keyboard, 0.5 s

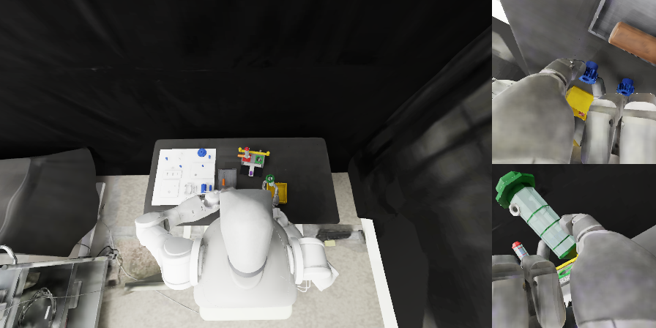R 134 1091 320, 20 -62 76, 91 -18 -38, 27, tips -40 -78 197, -39 -113 197, -19 -77 100, 0 -79 94, 19 -84 81. L -40 1230 248, 37 91 -20, 47 0 88, 18, tips -40 85 193, -40 111 195, -17 76 101, 2 78 95, 22 81 85. Camera 1268, -1 93 37, 100 1 0

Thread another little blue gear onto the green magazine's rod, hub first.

R> x27 L> a5 w5 x18
